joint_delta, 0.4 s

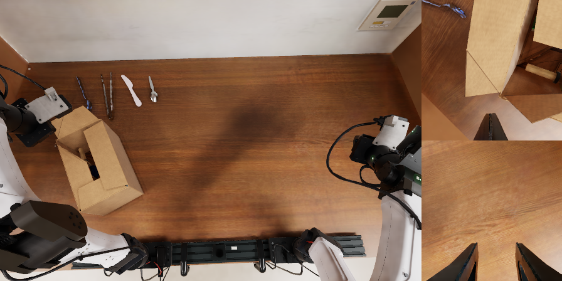R joints -35 62 50 -34 -12 -11, 281 -403 206, 66 -22 -71, -33 -95 -1, 30. L joints 33 100 105 -73 3 82, 338 462 239, 31 14 -94, -70 -63 -32, 0. Camera 67 31 793, 36 -2 -93, -3 -100 0

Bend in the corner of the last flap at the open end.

R500500500500500500499 L512552568467541562500
